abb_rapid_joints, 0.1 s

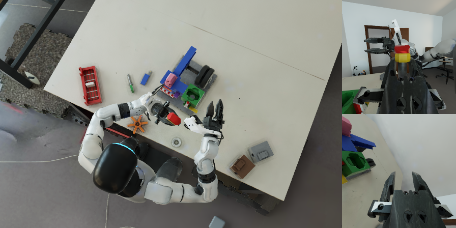R joints -26 -58 -8 -33 -1 39 30, 366 -196 308, 97 25 -3, 15 -49 86, 44. L joints -61 25 -67 25 -91 -27 -65, 256 -82 259, -23 -83 50, -97 26 -1, 29. Camera 27 -169 1398, 21 9 -97, 41 -91 0
T_ROB_R: MoveAbsJ [-26.5,-58.2,-7.5,-32.7,-0.7,38.8,30.5], vmax, fine, tool0;
T_ROB_R: g_MoveTo 43.6;
T_ROB_L: MoveAbsJ [-61.0,25.0,-67.4,24.8,-90.8,-27.4,-65.5], vmax, fine, tool0;
T_ROB_L: g_MoveTo 28.7;

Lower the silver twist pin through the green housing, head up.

T_ROB_R: MoveAbsJ [-32.0,-60.1,-16.1,-31.7,16.0,47.3,46.8], vmax, fine, tool0;
T_ROB_R: g_MoveTo 44.5;
T_ROB_L: g_MoveTo 0.0;
